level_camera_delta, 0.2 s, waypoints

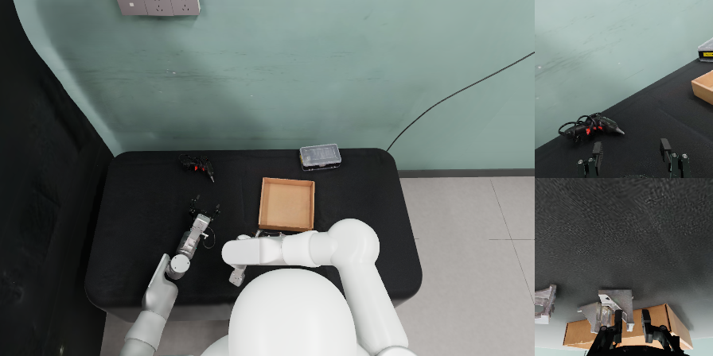R 16 1251 464, 28 85 45, -85 0 53, 23. L -195 1192 579, 27 12 95, 90 33 -30, 70. Camera 1288, 2 87 50, 100 -2 0

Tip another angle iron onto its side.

R502501500500501500501
